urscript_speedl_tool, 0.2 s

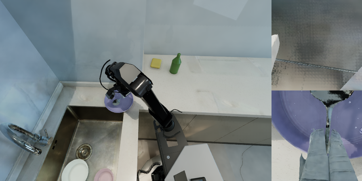R -81 687 467, 1 100 -1, -69 1 73, 4. L 99 618 -379, -93 35 -13, -12 3 99, 101. Camera 964, 0 80 60, 100 0 0

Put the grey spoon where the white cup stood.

speedl(in_tool([-0.116, -0.062, -0.039, -0.05, 0.02, 0.47]), a=5) # right
rq_move(255) # right
speedl(in_tool([0.000, 0.000, 0.000, 0.00, 0.00, 0.00]), a=5) # left
rq_move(0) # left
